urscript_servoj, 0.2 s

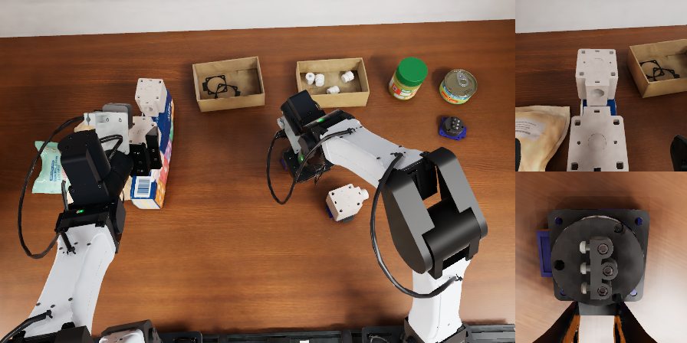R joints 27 119 77 -40 0 2, 366 -67 21, 14 7 -99, 42 -91 -1, 22. L joints 7 75 36 8 11 7, 389 269 182, 87 -8 -49, -9 -100 1, 89. Camera 19 37 900, 36 0 -93, -3 -100 -1
servoj([0.4700, 2.0809, 1.3525, -0.6925, 0.0014, 0.0275]) # right
rq_move(198) # right
servoj([0.1265, 1.3067, 0.6367, 0.1380, 0.1924, 0.1183]) # left
rq_move(22) # left

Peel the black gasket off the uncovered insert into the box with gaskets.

servoj([0.4714, 2.0091, 1.3996, -0.7527, 0.0034, 0.0289]) # right
rq_move(226) # right
rq_move(19) # left
